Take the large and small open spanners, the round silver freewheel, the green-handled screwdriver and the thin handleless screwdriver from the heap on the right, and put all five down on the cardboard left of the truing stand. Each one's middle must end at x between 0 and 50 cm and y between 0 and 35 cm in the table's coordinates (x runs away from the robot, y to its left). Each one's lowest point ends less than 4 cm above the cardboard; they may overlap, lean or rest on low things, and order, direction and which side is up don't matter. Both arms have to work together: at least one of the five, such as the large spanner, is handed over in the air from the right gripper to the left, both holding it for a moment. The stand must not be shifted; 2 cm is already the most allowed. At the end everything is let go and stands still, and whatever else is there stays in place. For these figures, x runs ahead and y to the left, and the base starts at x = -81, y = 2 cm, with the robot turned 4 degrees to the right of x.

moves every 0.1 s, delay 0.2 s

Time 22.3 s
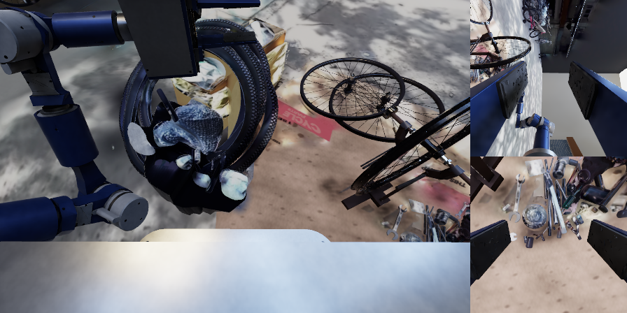C558 R685687280518592533588500453086e634610193 L508546340599500512500400500045e437605291 E500558

R500518500e502520500 L500519500e500519501
R500512500e501512501 L500513500e500512500
R500505500e503507500 L500505500e501506502
R500503500e504507499 L500503500e501505504
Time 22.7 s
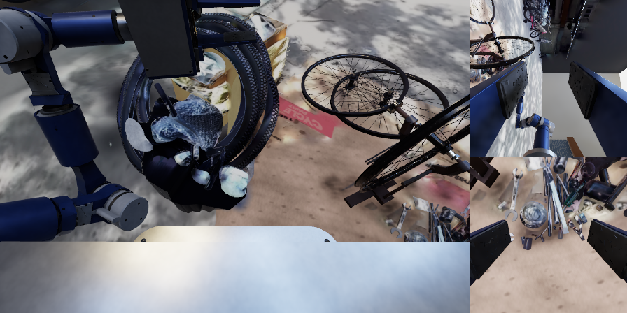C558 R685683276518592534588500452086e634607189 L508542337599500512500400500045e437601288 E500558

R501504500e502506501 L500504500e501504502
R500503500e502504501 L500503500e500503501
R500502501e502504501 L500502500e500503502
R500503500e502504501 L500503500e501503502
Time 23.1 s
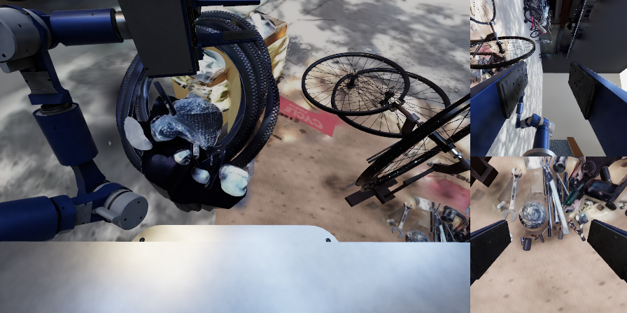C558 R685683276518592534588500452086e634606188 L508542337599500512500400500045e437601288 E500558

R500503500e502505500 L500503500e501504502
R500503500e503505500 L500503500e501504503
R500503500e503506500 L500503500e501504503
R500503500e504506499 L500503500e501505504
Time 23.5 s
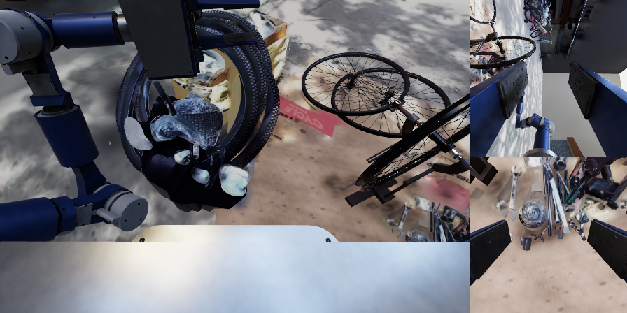C558 R685684275518592533588500452086e634607189 L508543337599500512500400500045e437601288 E500558

R500503500e502505500 L500503500e501504502
R500502500e501504501 L500503500e501502501
R500503500e502504501 L500503500e500503501
R500503501e502504501 L500503500e500503502
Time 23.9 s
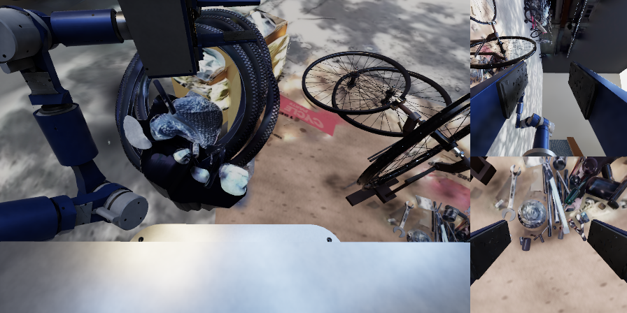C558 R685686275518592534588500452086e634609188 L508544337599500511500400500045e437603289 E500558

R500503500e502505500 L500502500e501503502
Re503504500 Le501502503
Re503504499 Le501502503
Re503504500 Le501502503
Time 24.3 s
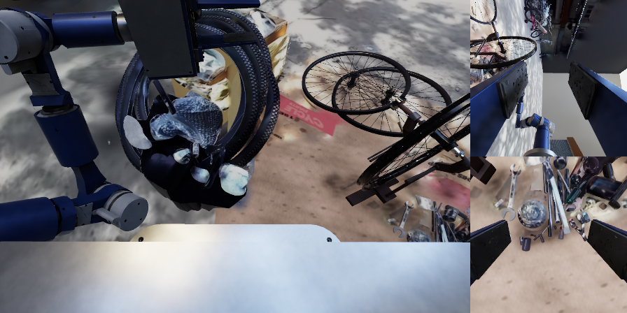C558 R685686275518592533588500452086e634609189 L508545337599500512500400500045e437604288 E500558

Re503503499 Le501502503
Re504503499 Le501502503
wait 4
R499506505497497501494
R497513511495494502494
R496518518494491502500
R496523521492490503500
R496530525490488503500
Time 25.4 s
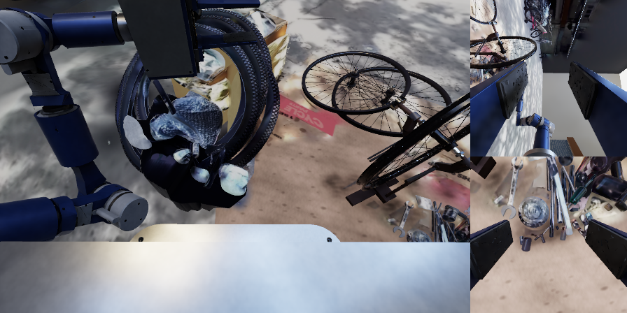C558 R684690278515594530590499457082e638609194 L508545337599500512500400500045e437604288 E500558

R495535528489486503500
R495537525491488503500
R497537522493490503500
R497533516494493502500
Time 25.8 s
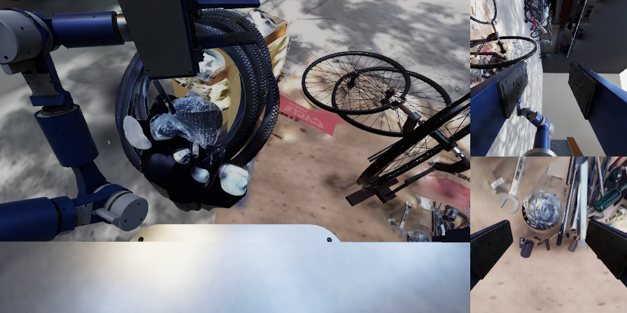C558 R682704287506598517597499475081e647610212 L508545337599500512500400500045e437604288 E500558

R498528513496495501500
R499521509498497501500
R498516506498498501500
R499509504
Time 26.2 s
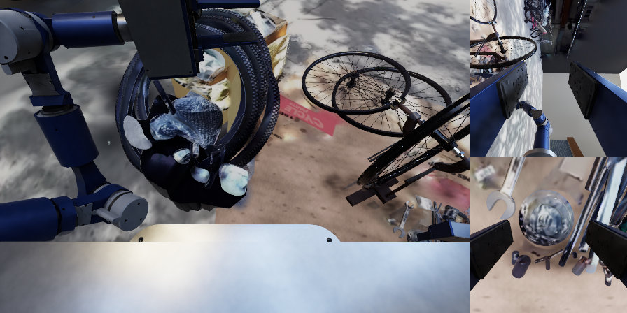C558 R682717293502600510599500484081e648612228 L508545337599500512500400500045e437604288 E500558

R499502502
hold
hold
hold
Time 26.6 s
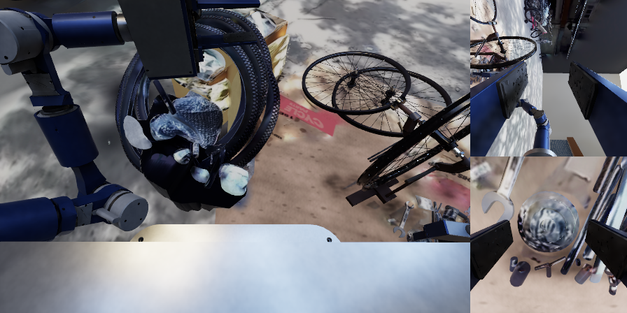C558 R681720294501600508599500486081e647613233 L508545337599500512500400500045e437604288 E500558

hold
R500503500
R500505500
R500505501
R500505501
R500505500501500499500
R499505500
